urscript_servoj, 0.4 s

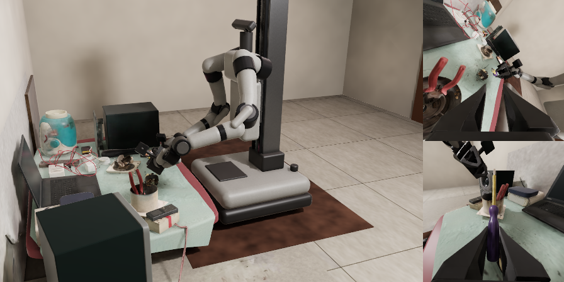R joints 21 22 -10 -98 5 -16 -47, 463 -28 125, 51 85 -13, 85 -52 -1, 20. L joints -20 40 -20 -79 39 38 -76, 522 146 219, 4 -96 -29, -65 -25 72, 32. Torso joints 158. Base. Camera 888 1691 873, -35 -87 -34, -93 38 0
servoj([0.3741, 0.3927, -0.1824, -1.7142, 0.0802, -0.2742, -0.8132]) # right
rq_move(198) # right
servoj([-0.3545, 0.6927, -0.3414, -1.3761, 0.6817, 0.6593, -1.3274]) # left
rq_move(164) # left
set_torso([0.158])
set_base([0.000, 0.000, 0.0000])

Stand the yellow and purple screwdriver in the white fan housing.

servoj([0.3634, 0.3703, -0.1884, -1.6812, 0.0747, -0.3046, -0.8265]) # right
rq_move(217) # right
rq_move(165) # left
set_base([0.000, 0.000, 0.0001])
